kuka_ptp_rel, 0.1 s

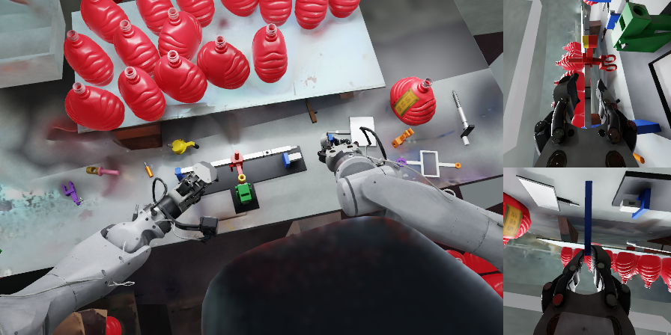R joints -52 -35 33 -116 136 -54 -48, 467 -243 148, 69 -9 -71, 0 99 -12, 12. L joints 24 -54 23 -71 104 42 14, 470 53 126, 49 -87 -11, -11 6 -99, 31. Camera 163 35 1042, 31 -8 -95, -26 -97 0

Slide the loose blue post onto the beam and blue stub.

R: PTP_REL {A1 -2.35, A2 -1.75, A3 3.33, A4 0.54, A5 -1.78, A6 1.37, A7 -1.14}
R: GRIP(0.0)
L: PTP_REL {A1 0.21, A2 0.07, A3 -0.36, A4 0.00, A5 0.24, A6 -0.18, A7 0.06}
L: GRIP(32.0)
